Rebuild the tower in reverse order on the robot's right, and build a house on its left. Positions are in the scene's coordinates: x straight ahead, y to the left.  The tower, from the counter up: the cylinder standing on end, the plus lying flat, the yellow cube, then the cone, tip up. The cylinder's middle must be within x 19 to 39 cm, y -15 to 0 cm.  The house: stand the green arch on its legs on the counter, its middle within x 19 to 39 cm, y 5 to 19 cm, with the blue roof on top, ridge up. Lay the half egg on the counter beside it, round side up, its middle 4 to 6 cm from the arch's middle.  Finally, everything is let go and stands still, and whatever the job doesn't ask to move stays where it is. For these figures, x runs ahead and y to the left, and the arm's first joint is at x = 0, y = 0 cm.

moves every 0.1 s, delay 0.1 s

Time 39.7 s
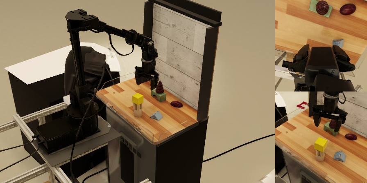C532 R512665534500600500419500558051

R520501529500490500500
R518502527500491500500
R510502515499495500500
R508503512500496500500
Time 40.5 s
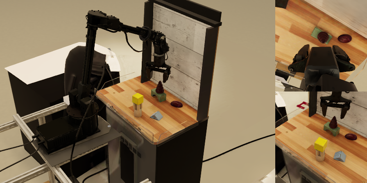C532 R523667549500600500410500543051

R503502505500498499500
R504503506
R505504506501498499500
R504503506502498498500
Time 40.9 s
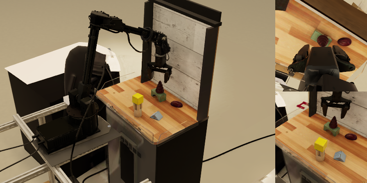C532 R524669550500600499409500542051

R503500502502501499500
R501498497501503500500
R501498497
R501498500
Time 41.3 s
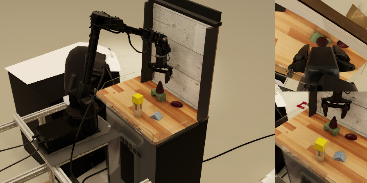C532 R524670551501600500409501540051

hold
R501498501
hold
R501498500
R501498500
hold
R501498501
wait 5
R499509500500500501500
R498519499
R499520500
R497521499499499502500
R497517500
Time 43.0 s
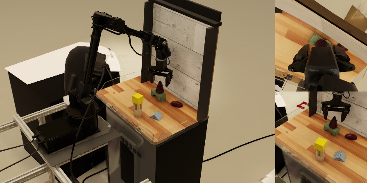C532 R525674551502600500409501541051

R497515501
R497511501
R497508500
R498505500500499500460
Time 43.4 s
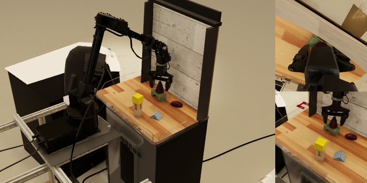C532 R525678551501600500409501541051

R498503501500499500460
R498503501500500500463
R499502501500500500474
R498502500500499500474
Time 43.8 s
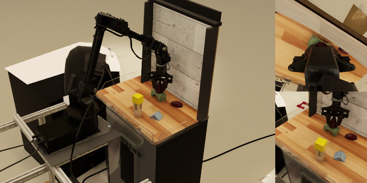C532 R525679551501600500409501541027

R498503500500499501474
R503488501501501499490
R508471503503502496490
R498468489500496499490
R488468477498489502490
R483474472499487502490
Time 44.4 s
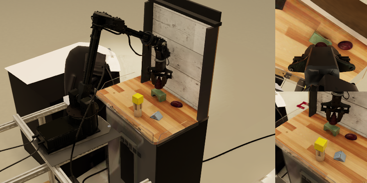C532 R524672549501600500407501536026

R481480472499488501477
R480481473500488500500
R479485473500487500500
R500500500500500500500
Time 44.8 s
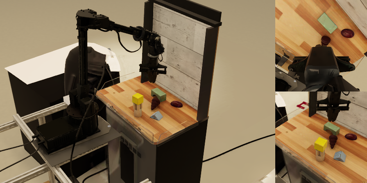C532 R516664539500600499401500517000

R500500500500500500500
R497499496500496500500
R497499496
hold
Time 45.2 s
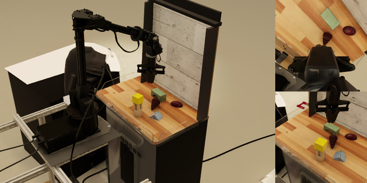C532 R515663537500600499401500515000

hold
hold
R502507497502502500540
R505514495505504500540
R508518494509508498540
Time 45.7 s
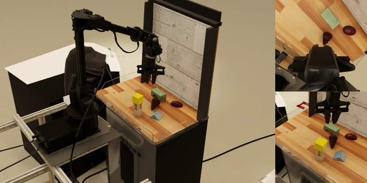C532 R516664537500600501401500515021

R509520495512511497521
R507520495512511497507
R506520496512511497500
R503513497507507498500
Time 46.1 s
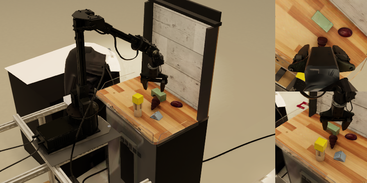C532 R519670536507598516404502526051

R501513496505506499500
R501514498507507498500
R500515497506507499500
R501511498504505500500
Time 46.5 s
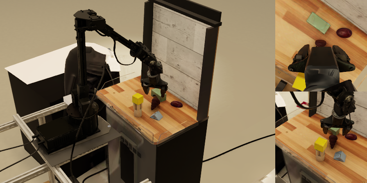C532 R520675535513595527406503535051

R501509498503504500500
R501508498503504499500
R500509498503504500500
R500504501502502500500
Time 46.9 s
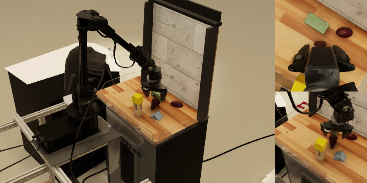C532 R520678535516593532408502540051

R500500503501500500500
R500499503
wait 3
R499510502500500501500
R498520502499499501500
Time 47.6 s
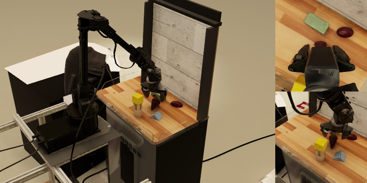C532 R520679535516593534409501542051

R496523500
R496521500
R498515500
R498511500
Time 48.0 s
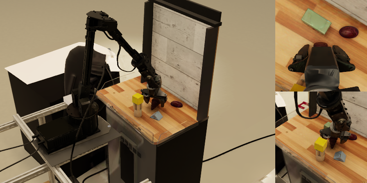C532 R520686536516593534409501541051

R498506499500500500460
R498503499500500500460
R498502500499500500463
R498502500499500501468
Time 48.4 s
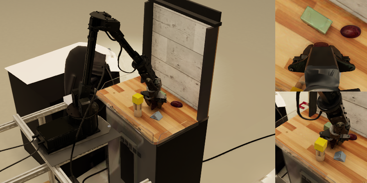C532 R520688536516593534409501541033

R498501500499500501468
R498501500500499500468
R504487502501500498490
R510474503503501496490
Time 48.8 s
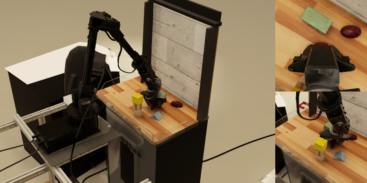C532 R520688536516593533409501541033

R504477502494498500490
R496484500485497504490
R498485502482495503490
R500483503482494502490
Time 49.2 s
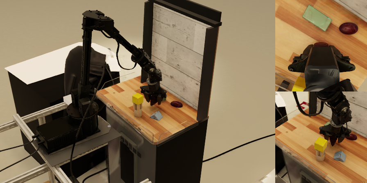C532 R519682534511597520408502540033

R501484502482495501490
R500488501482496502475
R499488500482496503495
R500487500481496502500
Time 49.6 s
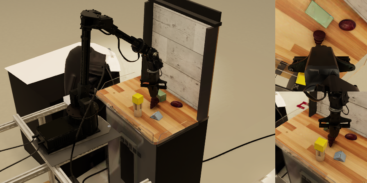C532 R518677534507600497406508533000

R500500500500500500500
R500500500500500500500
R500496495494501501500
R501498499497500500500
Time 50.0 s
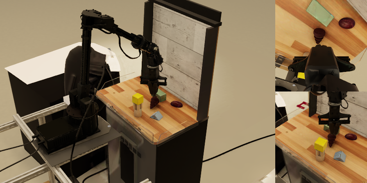C532 R518674534506599486405510530000

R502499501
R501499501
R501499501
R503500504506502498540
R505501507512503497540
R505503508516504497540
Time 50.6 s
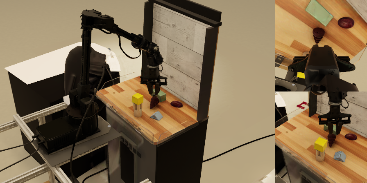C532 R519674535507599488405510531021

R505506507517505497521
R504507505517506497507
R503508503517506497500
R501509501512505498500
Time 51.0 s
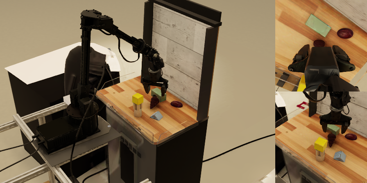C532 R521677539511598513408505539051

R500509498506504500500
R500508498505502500500
R500508498505502500500
R500506498503502500500
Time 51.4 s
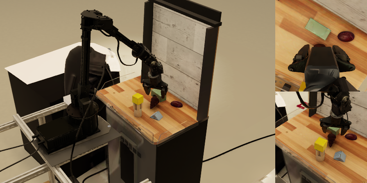C532 R521679540514596525409502542051

R500501500
R499497503500499500500
R499498502
R500499501
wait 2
R498509501
R495516502499499501500
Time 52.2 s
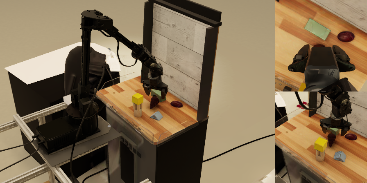C532 R521679540515595527410502543051

R495513501
R495514500
R498513500
R497511500
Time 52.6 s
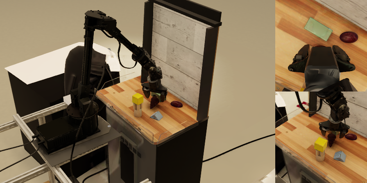C532 R521683540515595527410502543051

R497510499
R497510499
R498508500
R498507500
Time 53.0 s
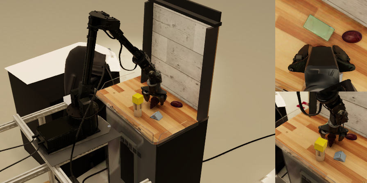C532 R520686540514595527410502543051

R499506500
R498505499500499500460
R498503499500499500460
R498502499499500501463
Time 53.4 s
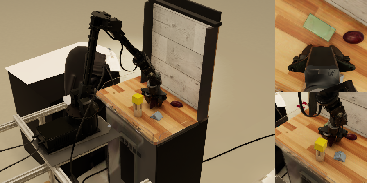C532 R520688540514595527409502542036

R499501500499500501467
R499501500500500501467
R499502500500500500467
R501499499
R504497498500501500490
R503498499
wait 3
R503494499
R504489500500501500490
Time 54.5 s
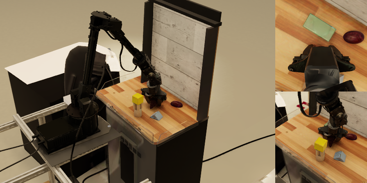C532 R520688540514595527409501542034

R501488501498501501490
R498487505495498502490
R499485504491498503490
R500485502489499503490
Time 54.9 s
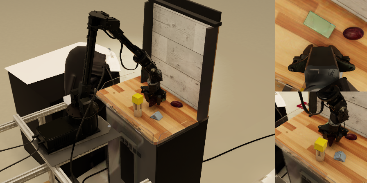C532 R519685539508598520410499543034

R500490501488499504490
R499495501487499506490
R501497501493500503490
R502498501
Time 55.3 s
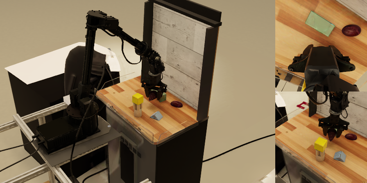C532 R519681539502600504410500543034

hold
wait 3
R500495500495498500490
R499490501489496501490
R499486502486494501490
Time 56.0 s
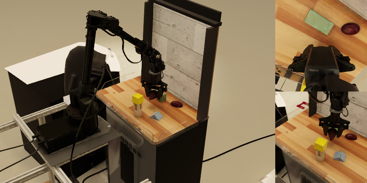C532 R519679538501600498409502542034

R498486501484493501490
R497486500483493500490
R497487499483493500490
R496488499483493501490
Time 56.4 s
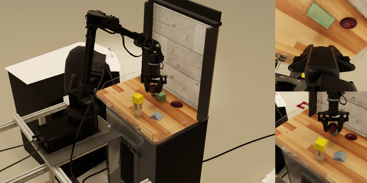C532 R518673536501596474406510532034

R496488498483493501490
R496489498484493501490
R495490497484493501490
R495491496483492502490
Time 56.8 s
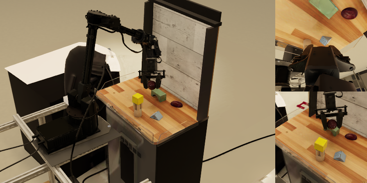C532 R516668534502587450403514521034

R494491496483491502490
R492493494483492503490
R490494491482493503490
R491495491481492503490
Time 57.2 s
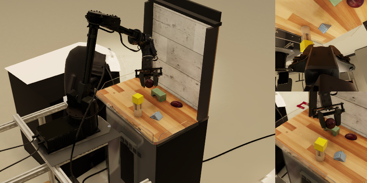C532 R514664531505574433402516510034

R492494492482492503490
R490495491481492503490
R490495491481493503490
R490497491482493503490
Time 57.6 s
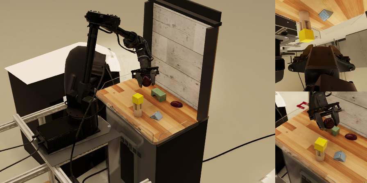C532 R512661528511555417401516497034

R491498490482492503490
R490498489481493502490
R489499489482494500490
R490501491484494501490
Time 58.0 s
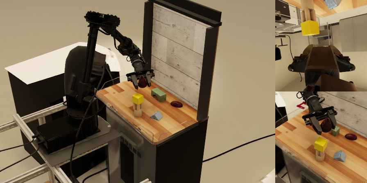C532 R508659524519530406402511484034

R492502492486495502490
R493503493489496501490
R495502495492497501490
R496503497493497501490
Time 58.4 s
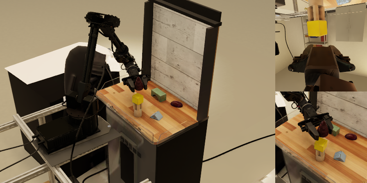C532 R505660521524514404403505477034

R497505497492497501490
R497506497491497501490
R498505497495499501490
R500503499500500502490
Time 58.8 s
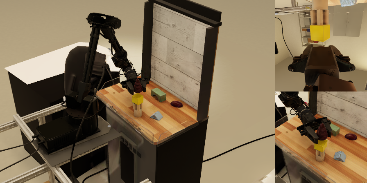C532 R504662520527506404404502473034

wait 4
R499505501501500500490
R499511502502500500490
R500511502
R499509501
